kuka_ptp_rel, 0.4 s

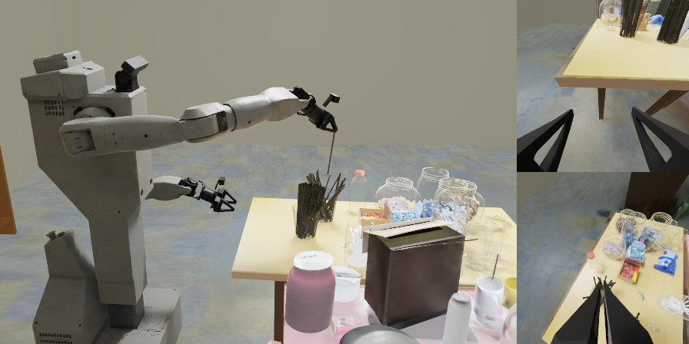R joints -100 -14 93 58 -118 -40 -27, 867 102 392, 69 35 -64, 41 -91 -5, 5. L joints -31 3 2 -125 5 27 -1, 446 239 -5, 93 0 -38, 1 -100 2, 89. Torso joints -450. Base. Camera 734 -1733 881, -8 94 -34, 100 9 0

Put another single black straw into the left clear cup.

R: PTP_REL {A1 4.98, A2 -1.17, A3 -1.83, A4 1.58, A5 4.20, A6 2.64, A7 -0.64}
R: GRIP(2.4)
SET_base({forward 0.0, left 0.0, turn_left 0.11})
